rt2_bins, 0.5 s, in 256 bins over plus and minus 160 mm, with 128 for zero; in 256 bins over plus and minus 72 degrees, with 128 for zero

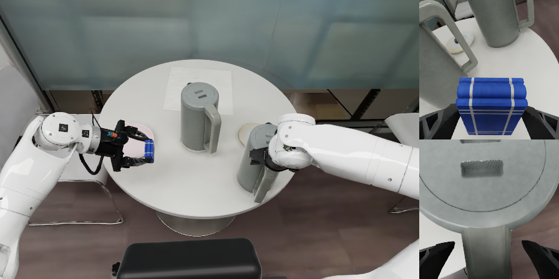R 422 -248 212, 36 -9 -93, -23 -97 0, 65. L 491 118 201, 22 -77 -60, -94 0 -34, 51. Camera 7 4 870, 62 -9 -78, -6 -100 7

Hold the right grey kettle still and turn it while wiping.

0 128 129 171 128 128 130 25 128 128 128 128 128 128 217
